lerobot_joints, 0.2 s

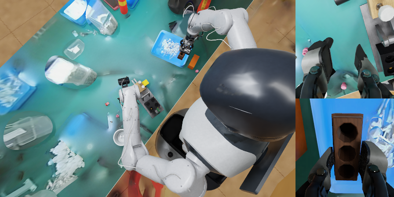R joints 15 -53 -90 -58 -56 -26 -45, 378 -438 59, -8 33 -94, 97 22 -1, 38. L joints 42 -71 -38 -86 53 10 -87, 441 96 126, 17 -5 -98, -57 -82 -6, 30. Camera 215 203 1179, 12 -16 -98, -77 -63 1
{"right_j1.pos": 14.5, "right_j2.pos": -53.1, "right_j3.pos": -90.3, "right_j4.pos": -58.0, "right_j5.pos": -56.1, "right_j6.pos": -26.0, "right_j7.pos": -45.2, "right_grip.pos": 31, "left_j1.pos": 42.5, "left_j2.pos": -71.1, "left_j3.pos": -38.2, "left_j4.pos": -86.3, "left_j5.pos": 52.7, "left_j6.pos": 10.5, "left_j7.pos": -87.3, "left_grip.pos": 25}

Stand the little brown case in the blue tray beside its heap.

{"right_j1.pos": 13.8, "right_j2.pos": -53.1, "right_j3.pos": -90.0, "right_j4.pos": -57.5, "right_j5.pos": -55.9, "right_j6.pos": -25.7, "right_j7.pos": -45.2, "right_grip.pos": 20, "left_j1.pos": 33.5, "left_j2.pos": -79.7, "left_j3.pos": -31.2, "left_j4.pos": -72.1, "left_j5.pos": 48.7, "left_j6.pos": -0.8, "left_j7.pos": -84.6, "left_grip.pos": 25}
